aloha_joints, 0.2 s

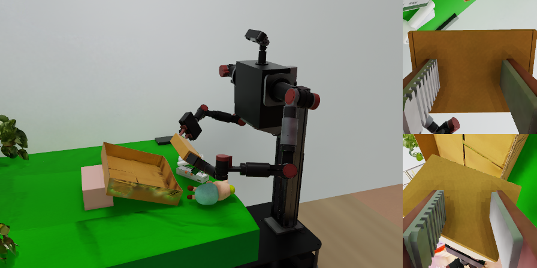R joints 90 -94 -86 -108 49 60 56, 404 -129 190, 69 63 -35, -47 3 -88, 28. L joints -105 -68 111 -86 -105 68 -58, 434 165 189, 8 -99 -15, 79 -3 61, 39. Camera 946 1677 905, -32 -88 -34, -94 34 0
[-1.836, -1.182, 1.941, -1.505, -1.841, 1.191, -1.020, 0.56, 1.569, -1.632, -1.502, -1.878, 0.850, 1.047, 0.969, 0.40]

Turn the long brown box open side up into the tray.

[-1.828, -1.211, 1.909, -1.476, -1.852, 1.224, -0.876, 0.56, 1.565, -1.529, -1.537, -1.734, 1.175, 0.937, 0.686, 0.40]
